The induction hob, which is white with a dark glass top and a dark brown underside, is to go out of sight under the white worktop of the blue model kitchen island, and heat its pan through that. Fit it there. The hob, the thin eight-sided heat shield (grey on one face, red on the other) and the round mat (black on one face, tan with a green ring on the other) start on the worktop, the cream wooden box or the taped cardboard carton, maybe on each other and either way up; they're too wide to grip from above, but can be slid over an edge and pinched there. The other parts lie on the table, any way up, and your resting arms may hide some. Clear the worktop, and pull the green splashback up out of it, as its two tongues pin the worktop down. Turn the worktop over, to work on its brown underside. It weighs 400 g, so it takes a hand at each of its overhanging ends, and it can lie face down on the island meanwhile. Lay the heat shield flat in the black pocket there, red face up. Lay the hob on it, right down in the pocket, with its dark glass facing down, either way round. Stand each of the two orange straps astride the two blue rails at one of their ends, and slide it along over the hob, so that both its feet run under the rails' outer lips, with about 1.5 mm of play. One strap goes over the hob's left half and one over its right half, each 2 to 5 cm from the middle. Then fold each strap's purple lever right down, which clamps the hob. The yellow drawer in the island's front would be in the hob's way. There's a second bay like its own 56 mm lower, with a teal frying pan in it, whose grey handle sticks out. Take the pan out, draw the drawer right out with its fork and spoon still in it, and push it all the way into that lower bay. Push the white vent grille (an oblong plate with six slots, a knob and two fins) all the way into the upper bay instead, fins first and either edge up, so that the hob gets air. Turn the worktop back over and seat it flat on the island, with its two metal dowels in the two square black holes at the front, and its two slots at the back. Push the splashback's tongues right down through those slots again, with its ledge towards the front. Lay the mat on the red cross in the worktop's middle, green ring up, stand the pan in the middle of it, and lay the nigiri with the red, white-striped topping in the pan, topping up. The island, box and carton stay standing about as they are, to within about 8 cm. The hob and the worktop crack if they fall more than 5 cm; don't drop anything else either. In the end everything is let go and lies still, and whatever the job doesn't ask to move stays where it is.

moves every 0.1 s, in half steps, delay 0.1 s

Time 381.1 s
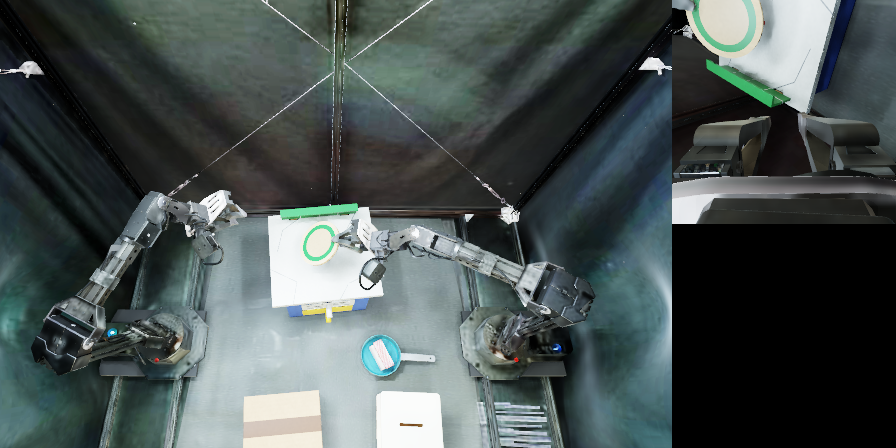C563 R503745356414550509550586492007 L443732368560578519574437524024

R498504510498504504494
R499506511497506503494
R499502511497506503494
R498496510497504503494
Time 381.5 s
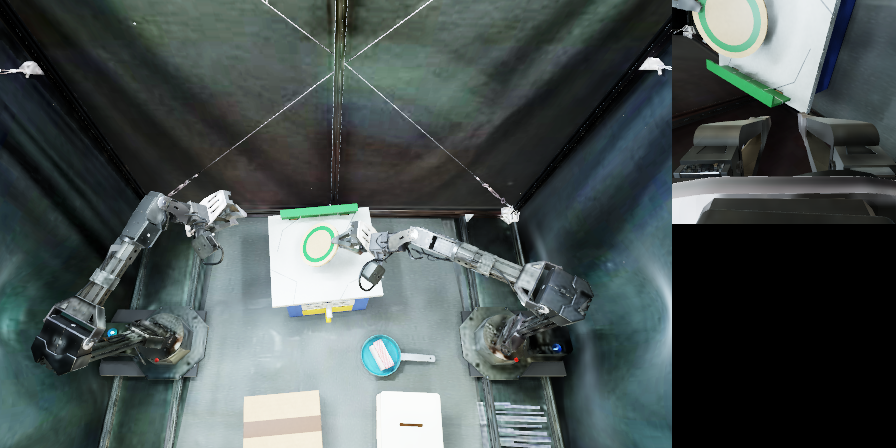C563 R503747356414550509549587492007 L443732368560578519574437524024

R498492510
R498492510
R498490510498504504494
R498488510498504504494
